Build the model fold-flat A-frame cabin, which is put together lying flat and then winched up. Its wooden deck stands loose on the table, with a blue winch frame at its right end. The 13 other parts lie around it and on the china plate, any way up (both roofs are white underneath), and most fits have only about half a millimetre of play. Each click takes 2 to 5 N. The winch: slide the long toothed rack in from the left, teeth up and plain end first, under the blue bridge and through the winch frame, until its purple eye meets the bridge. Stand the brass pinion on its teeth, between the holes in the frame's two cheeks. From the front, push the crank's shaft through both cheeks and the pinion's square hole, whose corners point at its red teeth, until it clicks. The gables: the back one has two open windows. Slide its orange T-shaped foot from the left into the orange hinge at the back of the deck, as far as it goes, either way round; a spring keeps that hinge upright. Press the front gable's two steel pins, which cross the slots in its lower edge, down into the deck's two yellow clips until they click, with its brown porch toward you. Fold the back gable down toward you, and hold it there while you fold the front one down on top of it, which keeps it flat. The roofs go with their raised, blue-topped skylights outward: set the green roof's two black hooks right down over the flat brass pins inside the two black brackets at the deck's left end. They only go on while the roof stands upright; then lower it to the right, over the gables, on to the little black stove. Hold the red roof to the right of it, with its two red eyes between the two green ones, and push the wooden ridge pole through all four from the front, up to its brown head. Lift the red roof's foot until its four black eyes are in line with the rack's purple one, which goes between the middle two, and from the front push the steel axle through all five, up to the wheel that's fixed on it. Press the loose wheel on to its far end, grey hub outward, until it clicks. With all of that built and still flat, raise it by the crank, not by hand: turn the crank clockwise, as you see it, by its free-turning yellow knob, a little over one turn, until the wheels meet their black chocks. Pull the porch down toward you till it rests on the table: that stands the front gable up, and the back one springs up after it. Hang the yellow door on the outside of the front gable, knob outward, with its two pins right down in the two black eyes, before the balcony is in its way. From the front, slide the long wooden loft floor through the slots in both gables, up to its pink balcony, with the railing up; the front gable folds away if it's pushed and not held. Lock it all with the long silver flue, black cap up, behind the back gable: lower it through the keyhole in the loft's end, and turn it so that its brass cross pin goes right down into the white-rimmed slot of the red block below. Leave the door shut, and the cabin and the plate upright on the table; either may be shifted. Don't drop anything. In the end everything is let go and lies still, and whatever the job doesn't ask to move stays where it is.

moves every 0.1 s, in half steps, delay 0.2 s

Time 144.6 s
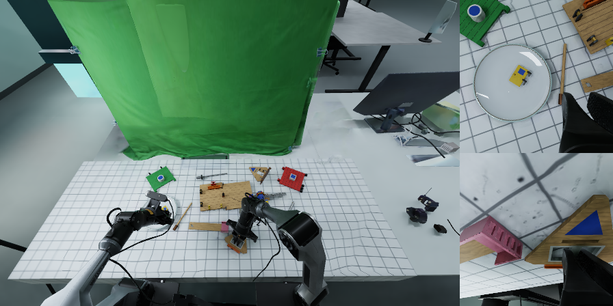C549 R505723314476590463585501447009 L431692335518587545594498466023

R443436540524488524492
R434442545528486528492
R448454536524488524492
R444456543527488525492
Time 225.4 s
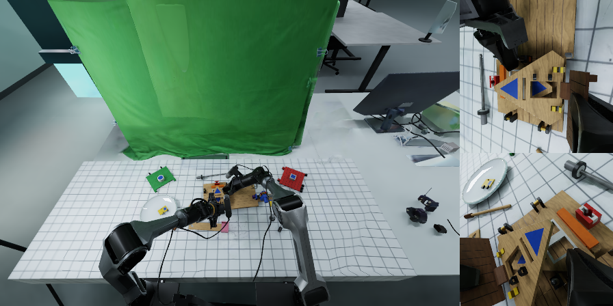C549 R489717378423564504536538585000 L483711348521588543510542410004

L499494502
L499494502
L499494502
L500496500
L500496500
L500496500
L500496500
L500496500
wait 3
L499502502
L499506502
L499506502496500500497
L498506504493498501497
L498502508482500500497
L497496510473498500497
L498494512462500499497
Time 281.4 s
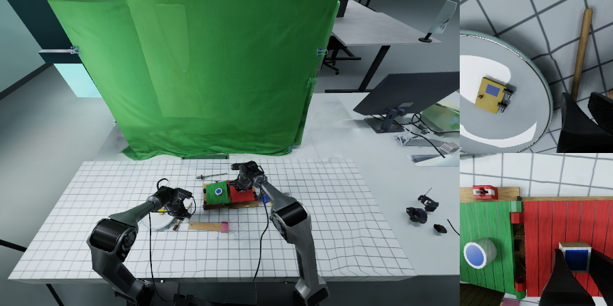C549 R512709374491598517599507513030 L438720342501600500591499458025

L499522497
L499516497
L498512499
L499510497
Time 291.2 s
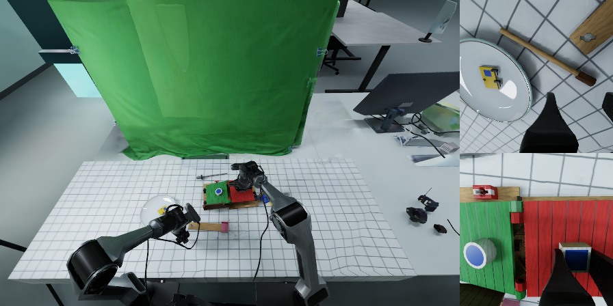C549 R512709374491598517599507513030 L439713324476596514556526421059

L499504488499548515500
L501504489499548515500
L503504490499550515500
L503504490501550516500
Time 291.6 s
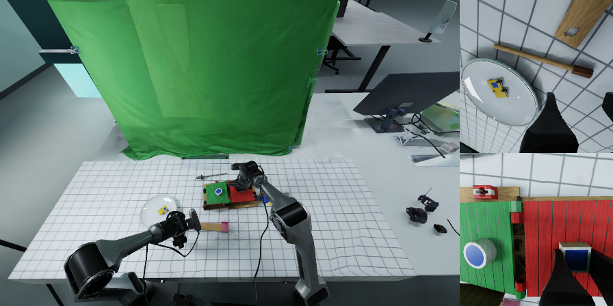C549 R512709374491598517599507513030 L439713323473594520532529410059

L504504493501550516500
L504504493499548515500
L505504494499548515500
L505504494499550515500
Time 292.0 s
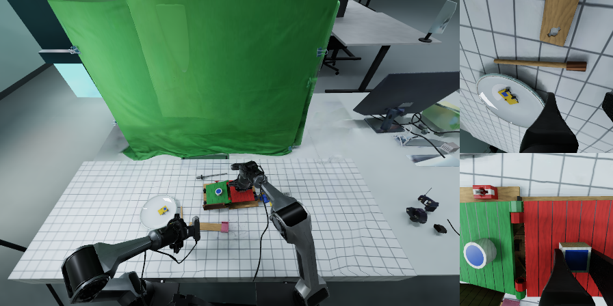C549 R512709374491598517599507513030 L438712321470592527505530405059

L507504495501550516500
L507504495501548516500
L508506493501548516500
L510506494500548518500
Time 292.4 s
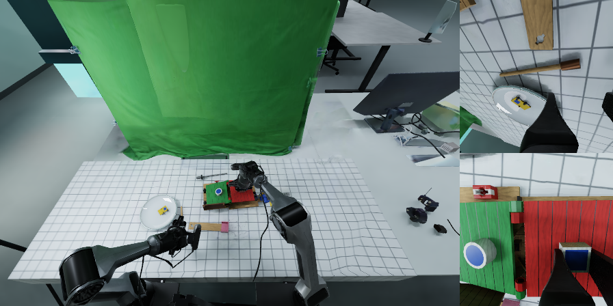C549 R512709374491598517599507513030 L438712321470589534478529407059

L510506494500548518500
L509506496500548518500
L509506496500550518500
L510506494500550518500
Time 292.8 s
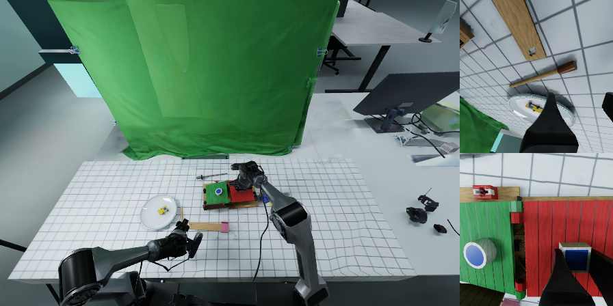C549 R512709374491598517599507513030 L439712320471586542453526416059

L512506495500548518500
L513506493500548518500
L513508493500548518500
L513508493501548521500
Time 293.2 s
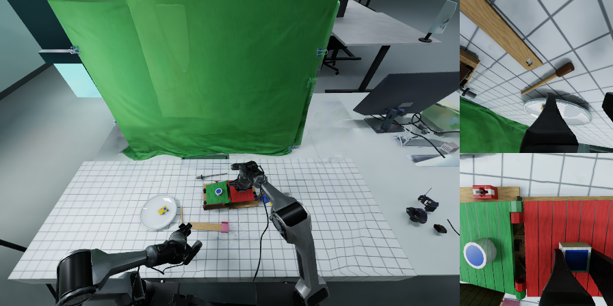C549 R512709374491598517599507513030 L440712320474583549431520431059

L513508493501548521500
L513508493501548521500
L514510491501550521500
L515510492501550521500
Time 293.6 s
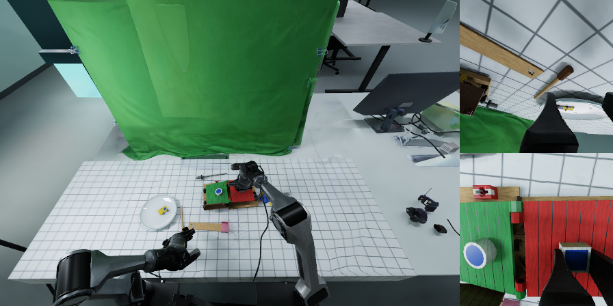C549 R512709374491598517599507513030 L442712320478580556414512450059

L516510490501548521500
L511508492500534513500
L506508492499520506500
L504508493499510502500
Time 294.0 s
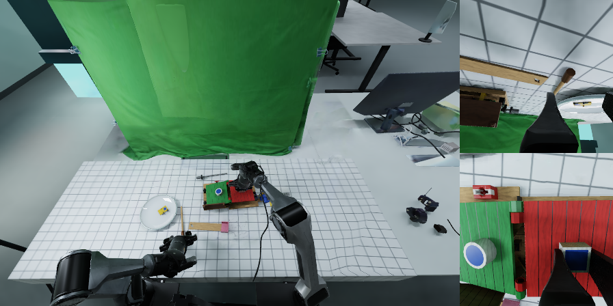C549 R512709374491598517599507513030 L443712319484577561404502472059

L503508495499506502500
L503508495
L503508495
L501506494
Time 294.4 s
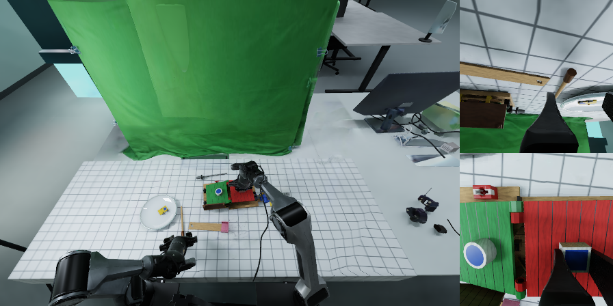C549 R512709374491598517599507513030 L444712319486577562403501477059

L500506496
L499504497
hold
hold
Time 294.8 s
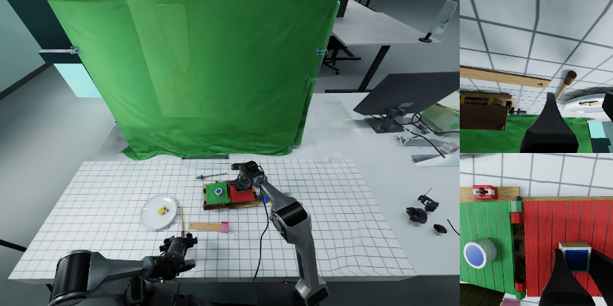C549 R512709374491598517599507513030 L444713319487577562402501479059

hold
L496516512499500502469
L493526521499498502469
L493530526500498500483
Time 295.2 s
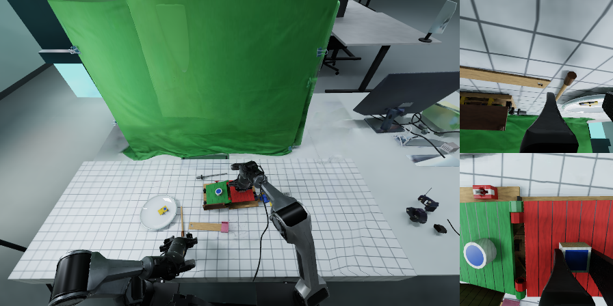C549 R512709374491598517599507513030 L444713319487577562402500479053

L493522521
L494518517
L492516516
L493516514
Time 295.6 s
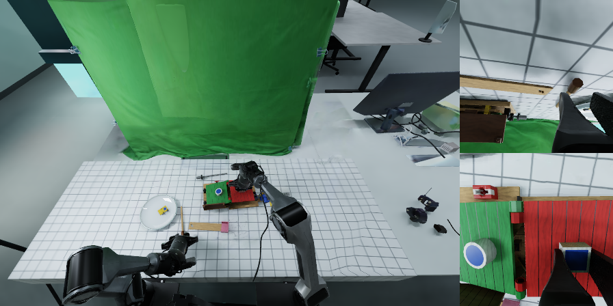C549 R512709374491598517599507513030 L444718322487577562402500479030

L494514512
L494512511498498499500
L494512512
L494514512497496501500
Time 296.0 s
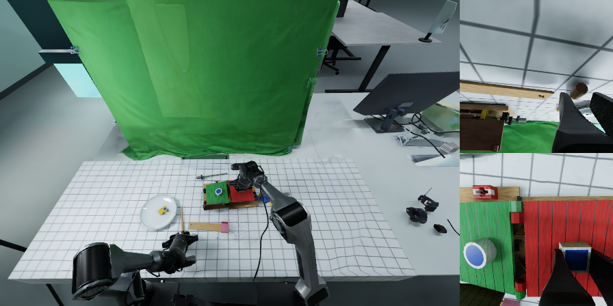C549 R512709374491598517599507513030 L443720324487577562402500480030

L494510511
L496504507
L499498506
L500498504
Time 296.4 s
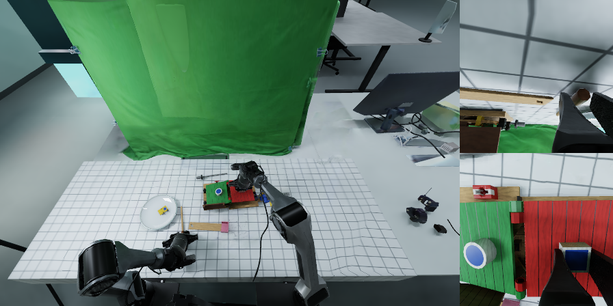C549 R512709374491598517599507513030 L442722325486578561402499479030

L500498504
L500498504
L500498504
L501498503
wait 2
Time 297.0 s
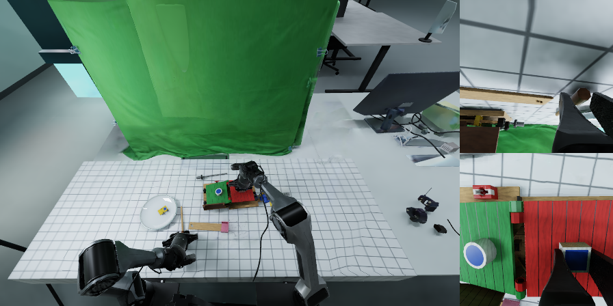C549 R512709374491598517599507513030 L442722325486578561402499478030

hold
L500500500500500500471
L500500500500500500471
L500500500500500500486
L500500500500500500489
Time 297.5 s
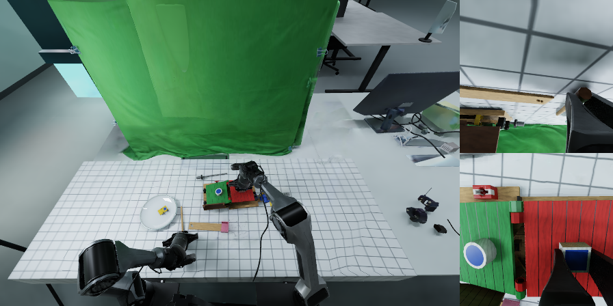C549 R512709374491598517599507513030 L442722325486578561402499478013

L500500500500500500489
L500500500500500500489
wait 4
L500476500503500499490
L502454501505502498490
L520432506507502499490
L535422511510502498490
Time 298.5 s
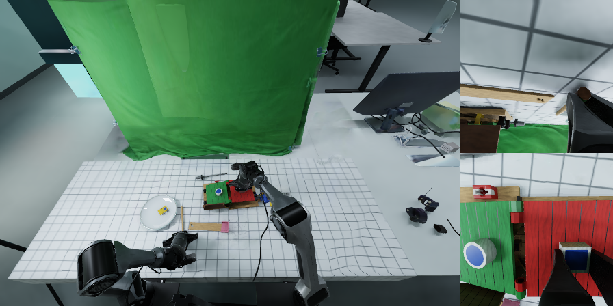C549 R512709374491598517599507513030 L443721325487578561402500478012

L565422513509504496490
L584424512509504496490
L588434505507504495490
L581448499505504496490
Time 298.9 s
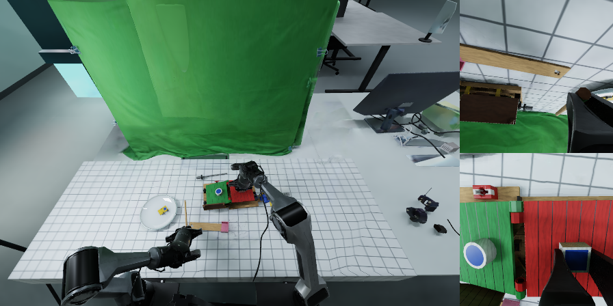C549 R512709374491598517599507513030 L451710327490576564402504479012

L570462496504504497490
L570468491501504498490
L573470486501504498490
L574472484501504498490
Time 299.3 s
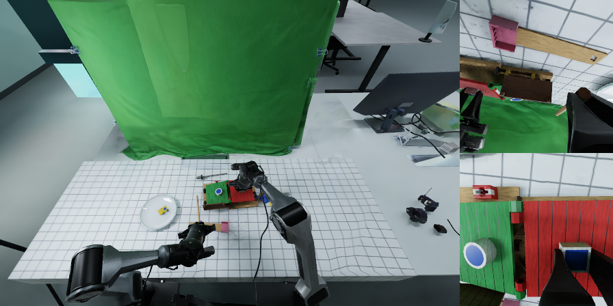C549 R512709374491598517599507513030 L466701328495574567402510481012

L574480479499504497490
L575486476499504497490
L575490473499504497490
L574502471499504497490
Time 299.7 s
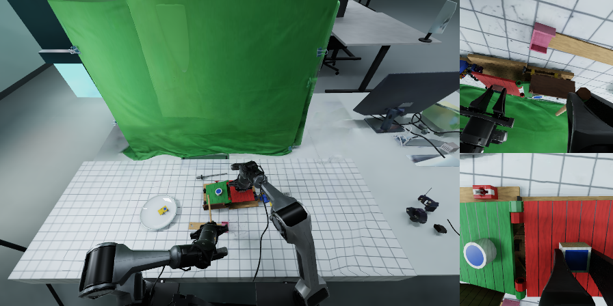C549 R512709374491598517599507513030 L479697326499574567402514483012

L575512469499504497490
L570518469500504496490
L556528475
L541532481499502497490
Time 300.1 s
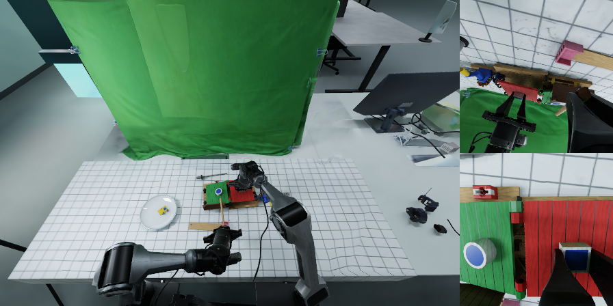C549 R512709374491598517599507513030 L493698322503575566402516486012

L532532485
L531526489
L531518489502504496490
L522510491502506496490
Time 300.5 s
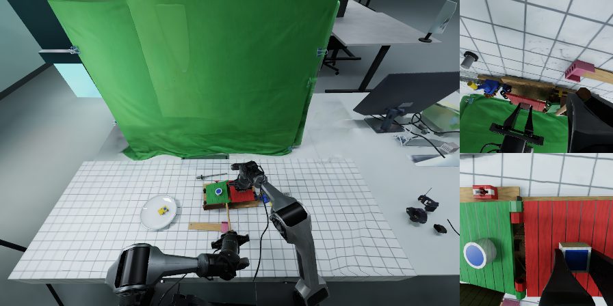C549 R512709374491598517599507513030 L498704319502576565402516485012

L514506498
L510506503
L507510508
L503512511500502500490
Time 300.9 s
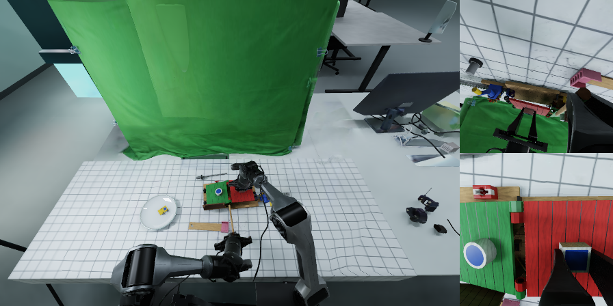C549 R512709374491598517599507513030 L501707319504576565402517486012

L501512512
L499510511
L499504506
hold
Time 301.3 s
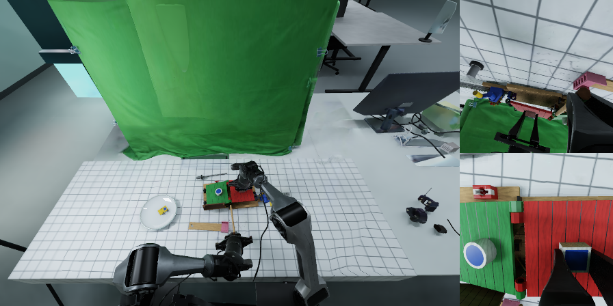C549 R512709374491598517599507513030 L502709320505576565402517487012

hold
hold
L499500506
L497500510
L496500512
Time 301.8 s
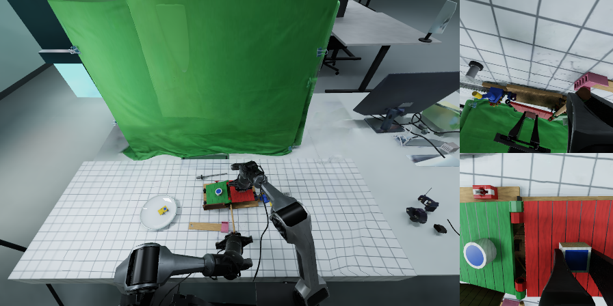C549 R512709374491598517599507513030 L502709320505576565402517487012

L494500511
L496500507
L498498504
hold
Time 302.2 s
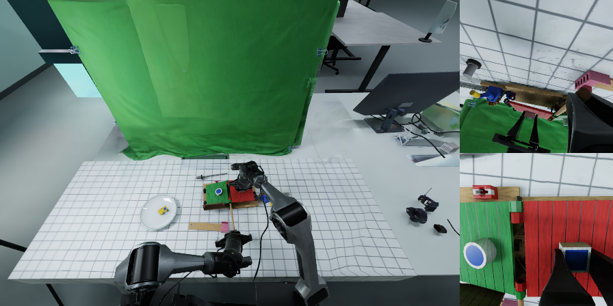C549 R512709374491598517599507513030 L502710322505576565402517487012

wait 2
L499498502
L500498504
L500498504
L499498506
L502498505
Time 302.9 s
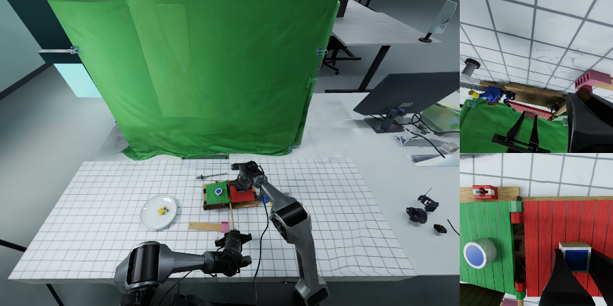C549 R512709374491598517599507513030 L501710322505576565402517487012

L502498505
L502498505
L501498507
L501498507
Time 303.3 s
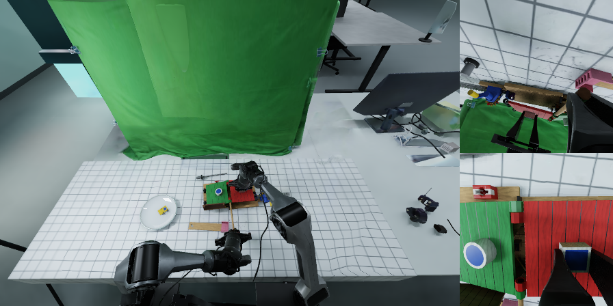C549 R512709374491598517599507513030 L501710323505576565402517488012

L501498507
L501498507
L501498507
L500498504
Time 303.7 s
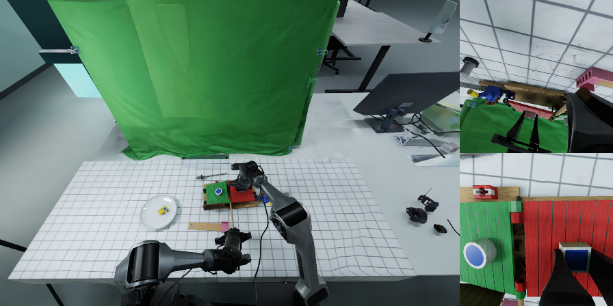C549 R512709374491598517599507513030 L501710324505576565402517488012

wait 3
L503498504
L501498507
L502498510
L501498512
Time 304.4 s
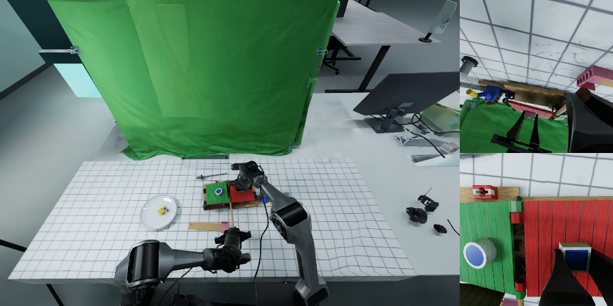C549 R512709374491598517599507513030 L501710325505576565402516488012

L501498512
L502500510
L502500510
L501500512
